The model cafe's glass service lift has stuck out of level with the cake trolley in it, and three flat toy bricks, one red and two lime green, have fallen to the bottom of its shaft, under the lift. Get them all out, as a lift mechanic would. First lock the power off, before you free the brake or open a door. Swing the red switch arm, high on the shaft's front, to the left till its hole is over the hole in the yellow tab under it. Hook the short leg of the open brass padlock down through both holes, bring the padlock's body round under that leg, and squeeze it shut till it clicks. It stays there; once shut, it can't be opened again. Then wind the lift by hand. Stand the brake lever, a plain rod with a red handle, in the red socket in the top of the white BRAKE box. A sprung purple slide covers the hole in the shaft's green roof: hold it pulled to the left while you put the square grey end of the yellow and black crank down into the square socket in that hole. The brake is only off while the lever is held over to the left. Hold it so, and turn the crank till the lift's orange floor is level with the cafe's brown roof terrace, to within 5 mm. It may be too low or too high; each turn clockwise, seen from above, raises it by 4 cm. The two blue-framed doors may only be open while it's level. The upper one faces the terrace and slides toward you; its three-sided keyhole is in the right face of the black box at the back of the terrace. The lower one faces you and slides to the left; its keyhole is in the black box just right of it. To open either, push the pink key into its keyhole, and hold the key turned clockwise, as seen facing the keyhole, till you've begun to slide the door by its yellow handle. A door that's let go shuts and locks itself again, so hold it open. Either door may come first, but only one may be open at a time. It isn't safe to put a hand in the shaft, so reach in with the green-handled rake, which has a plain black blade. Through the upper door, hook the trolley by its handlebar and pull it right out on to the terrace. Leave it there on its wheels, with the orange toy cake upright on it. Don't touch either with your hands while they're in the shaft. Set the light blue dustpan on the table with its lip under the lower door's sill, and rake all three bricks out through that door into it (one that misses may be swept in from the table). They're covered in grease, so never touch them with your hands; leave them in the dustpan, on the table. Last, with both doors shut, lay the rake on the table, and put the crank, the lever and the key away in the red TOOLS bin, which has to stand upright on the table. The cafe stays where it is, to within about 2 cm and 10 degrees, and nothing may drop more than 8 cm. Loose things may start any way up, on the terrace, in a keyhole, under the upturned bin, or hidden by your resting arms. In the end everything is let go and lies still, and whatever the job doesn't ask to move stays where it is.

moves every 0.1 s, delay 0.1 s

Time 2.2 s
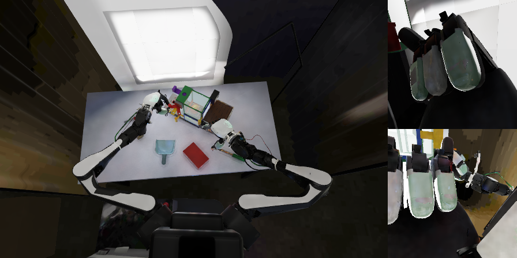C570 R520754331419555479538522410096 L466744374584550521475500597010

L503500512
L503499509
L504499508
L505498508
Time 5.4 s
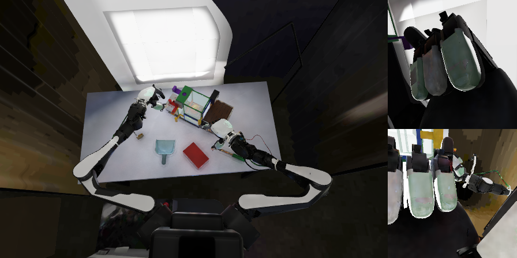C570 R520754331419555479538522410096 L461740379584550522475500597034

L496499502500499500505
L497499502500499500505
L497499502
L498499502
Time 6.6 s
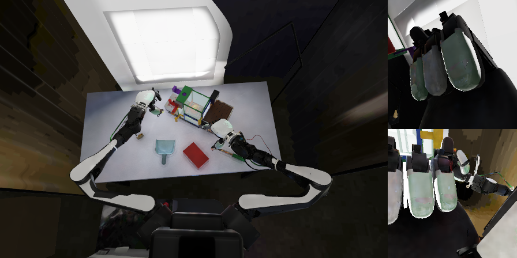C570 R520754331419555479538522410096 L455744374570568521483488598053

L489513489505504518507
L489514489504505519506
L490514488504505519506
L489515488504505519505
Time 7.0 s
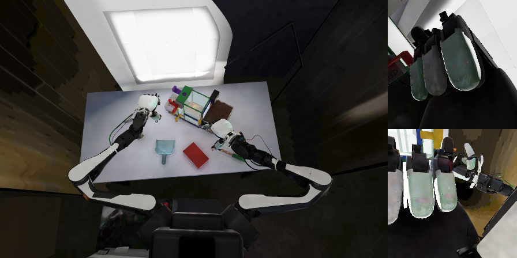C570 R520754331419555479538522410096 L452750370552582522496477597056

L488516487504505518505
L487516487504505518505
L486517486504505519505
L486516487504505519505
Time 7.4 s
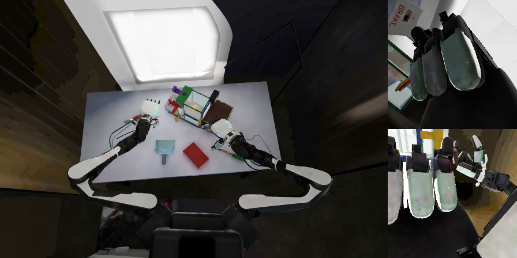C570 R520754331419555479538522410096 L448756365531592525511471595057

L487516487504505519505
L487515487504505518505
L488516487504506518505
L488516487504507518505
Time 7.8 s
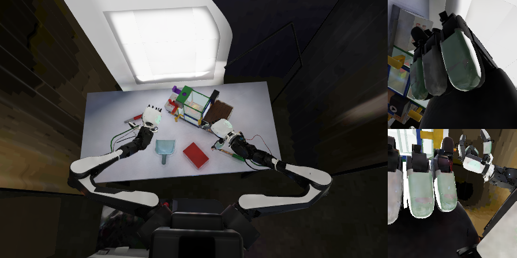C570 R520754331419555479538522410096 L443762360509595529526469591057

L488516487504507518505
L487516486505507518505
L487517486505508517505
L486518484504508517505
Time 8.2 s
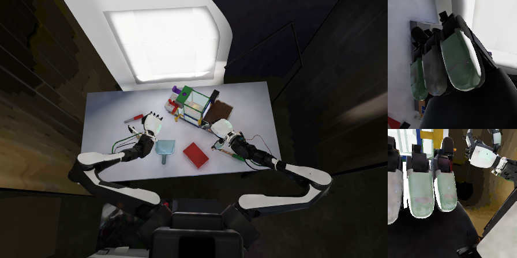C570 R520754331419555479538522410096 L437768355489592537544471585057

L485518484505508517505
L485518484505508517505
L485519485504508517505
L485518487504508517505
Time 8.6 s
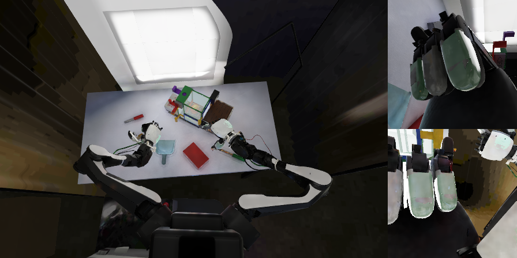C570 R520754331419555479538522410096 L432774348473584546560478577057

L485517488505509517505
L486518488505509516505
L486518487505508516505
L487517488505507515505
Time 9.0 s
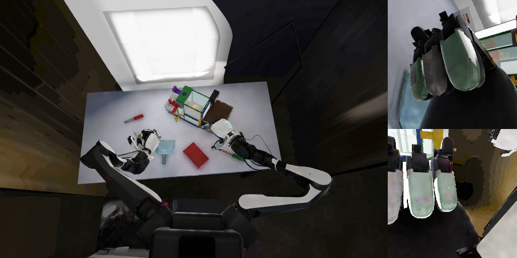C570 R520754331419555479538522410096 L427780344460572557574489566057

L489516489504506513505
L491513491503505510505
L492510497502503506505
L493508503501501503505
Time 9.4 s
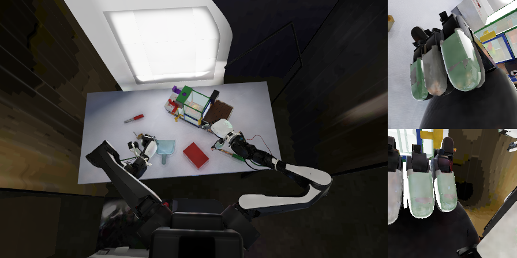C570 R520754331419555479538522410096 L423785339454562564581498559057

L493506506502501502505
L494505506502501501505
L494505505501501501505
L494505505501500502505
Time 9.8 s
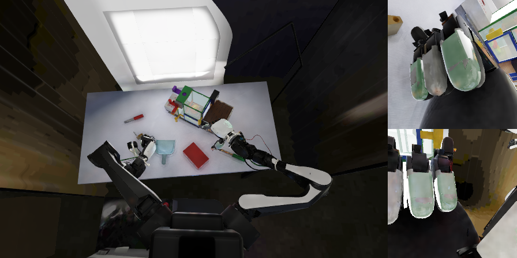C570 R520754331419555479538522410096 L421788341454560565582500558057

L494504505501500502505
L497502503501500501505
L498500503501500501505
L499500502501500500505
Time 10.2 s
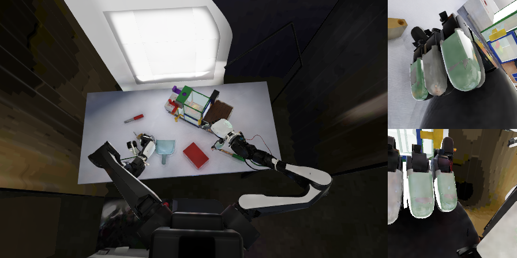C570 R520754331419555479538522410096 L419789342454559566582500558057

L498500502501500500505
L499499502501500500505
L499499502501500500505
L499499502501500500505
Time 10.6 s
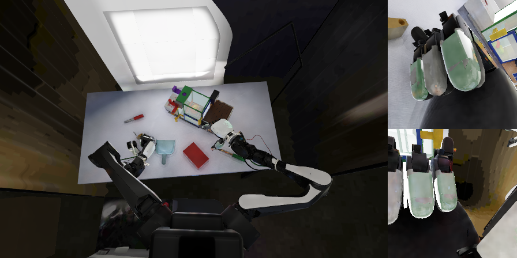C570 R520754331419555479538522410096 L419789342454559566582500557057

L499499502501500500505
L499500502500500500505
L499500502500500501505
L499499501501500501505
L499499501501500500505
L499499502501499500505
L498504506501500500505
L497508510500501500505
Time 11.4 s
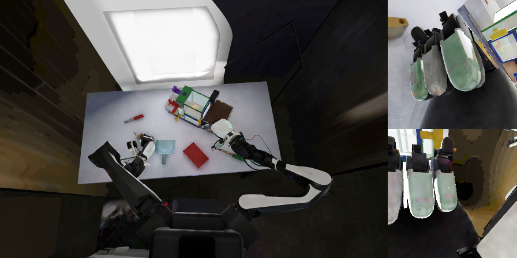C570 R520754331419555479538522410096 L419790342454559566582500557057

L495510512501501500505
L496510513501501501505
L497506508501500501460
L499502504501500500460
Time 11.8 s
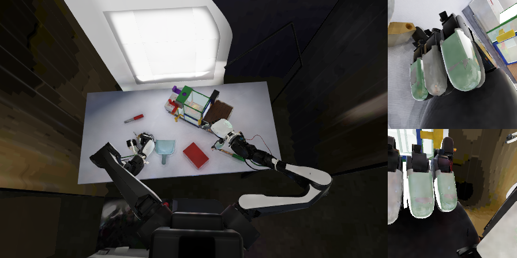C570 R520754331419555479538522410096 L418793346454559567583501556053

L500500502501500500460
L500500502500500500464
L500500502500500500464
L500499502500500500464
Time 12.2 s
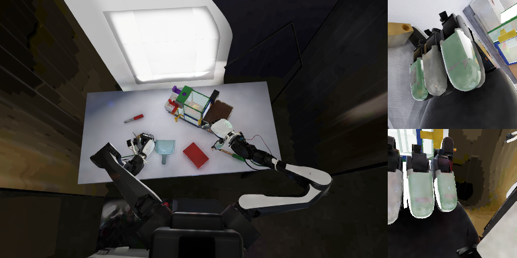C570 R520754331419555479538522410096 L418793346454559567583501556041

L500489502
L500480501
L499472502
L498466505
L497475505503500501490
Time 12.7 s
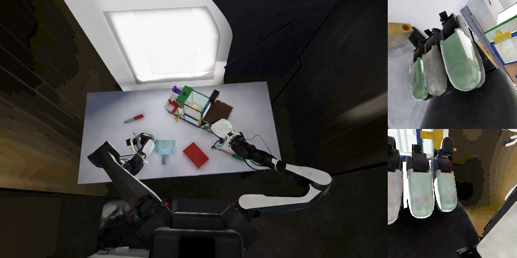C570 R520754331419555479538522410096 L418789345455561565583502556041

L498486505503500501490
L499493504
L499495504
L499495504
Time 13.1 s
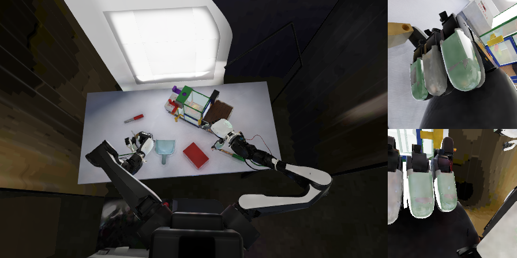C570 R520754331419555479538522410096 L418785345454560565583502556041

L499494504
L500494504
L499495504
L499494504
L499494504
L499494504
L499494504
L499494504
L499495503
L499497502
L499498501
hold
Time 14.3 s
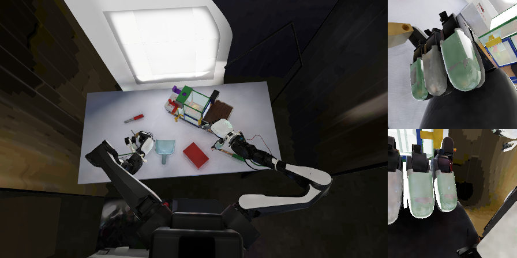C570 R520754331419555479538522410096 L418784346454559566583501556041

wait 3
R490494505502497499460 L507494503500504500490
R480488510504493499460 L515488506500509499490
R470481517504489502460 L520483507500512499490
R467479523503487502460 L520481508500512500490
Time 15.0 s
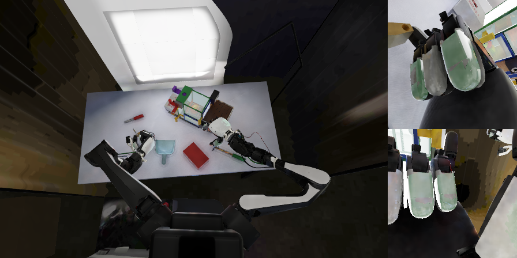C570 R517752333422558476543522413064 L422782347461560570587500549041

R467480526502486502460 L519481508499512501490
R467479529501486501460 L520481507499512501490
R469481531501487498472 L520480507500512501490
R471481530500488498488 L519480507500512500490
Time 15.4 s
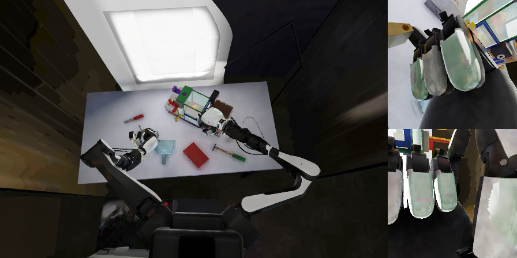C570 R509747343427558464557522421008 L431775349473561574594501533041

R470481529500489497500 L520480507500512500490
R467480528501488497500 L521479508501513501490
R468482525501489497500 L520480507501512501490
R465480521501490498500 L519480506501511501490
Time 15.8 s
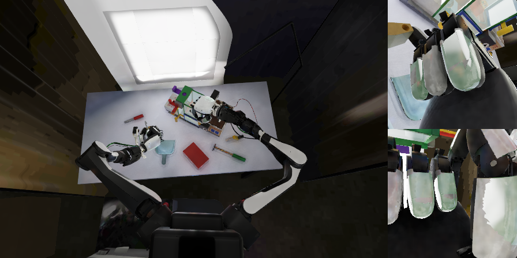C570 R502742355436562454568518429000 L440768351488562577599500515041

R464479520501489497500 L520480506501511500490
R463478519502489497500 L520480506501512500490
R462476518503491495500 L520480506502512501490
R461474515503492494500 L519479506502511501490
